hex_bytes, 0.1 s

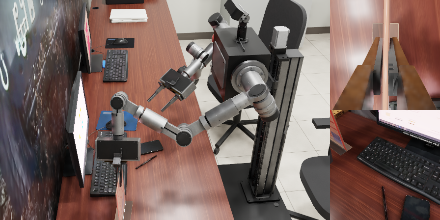R -37 962 1452, -70 48 -54, -61 -1 79, 92. L -172 1058 1063, -1 93 -37, -100 1 3, 4. Camera 1272, 0 56 83, 100 0 0

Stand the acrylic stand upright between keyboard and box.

8008008008008008000008137ED8178107F47FCFFF
